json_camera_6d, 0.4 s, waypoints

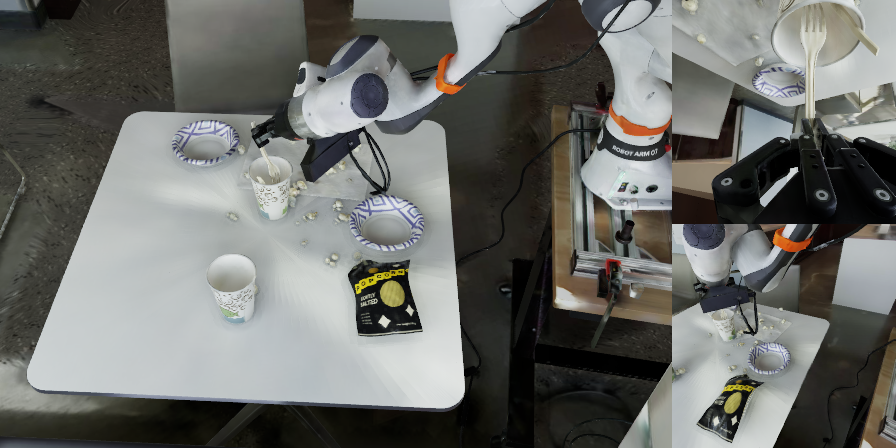R -147 -178 1400, -59 5 81, -65 57 -51, 9. Camera 1105, 0 -68 -73
{"arm": {"position": [-0.147, -0.178, 1.400], "rotation": [0.483, 0.823, 0.298, -0.650, 0.565, -0.508], "gripper": 0.009}}

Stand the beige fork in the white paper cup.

{"arm": {"position": [-0.153, -0.157, 1.421], "rotation": [0.472, 0.826, 0.307, -0.643, 0.561, -0.521], "gripper": 0.000}}
